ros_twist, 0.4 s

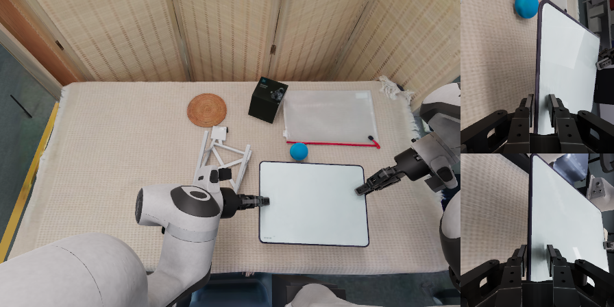R 322 -362 162, -37 67 -65, -13 65 75, 23. L 277 -74 169, 18 -78 -61, -8 -63 78, 18. Camera 134 -11 867, 37 3 -93, 4 -100 -2

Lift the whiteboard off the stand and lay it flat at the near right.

right_twist: {linear: {x: -0.028, y: -0.063, z: -0.100}, angular: {x: 0.01, y: 0.02, z: 0.00}}
right_gripper: {position: 0.000}
left_twist: {linear: {x: -0.030, y: -0.065, z: -0.098}, angular: {x: 0.00, y: 0.02, z: 0.01}}
left_gripper: {position: 0.000}
